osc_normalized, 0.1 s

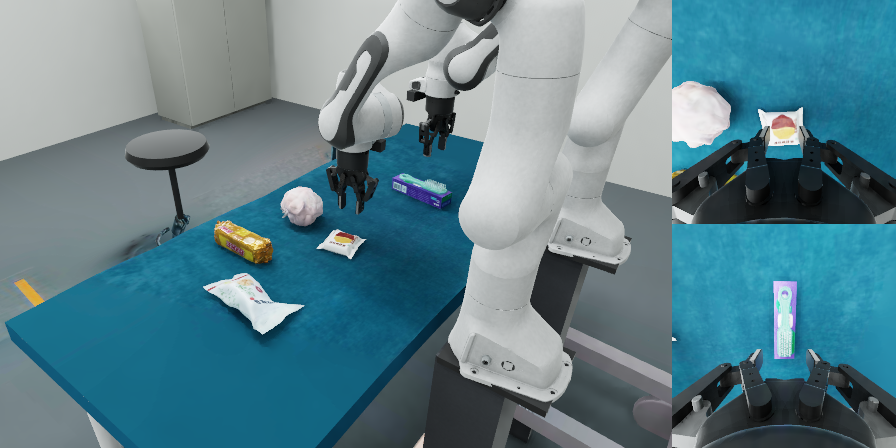R 378 -218 167, 0 0 -100, -13 -99 0, 60. L 434 102 111, 2 1 -100, -100 -8 -2, 39. Camera -198 980 712, 52 -68 -52, -79 -61 0

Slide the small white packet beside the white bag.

[0.000, 0.000, 0.000, 0.000, 0.000, 0.000, -0.41, 0.004, -0.039, -0.057, 0.000, 0.000, 0.000, 0.06]
